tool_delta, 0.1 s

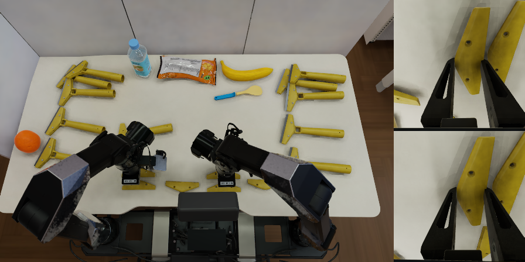R 66 831 178, 0 100 0, 1 0 -100, 29. L -207 829 184, 0 100 0, 1 0 -100, 29. Camera 857, -2 93 36, 100 2 0

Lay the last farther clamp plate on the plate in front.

R500501498500499500489 L500500500500500500488
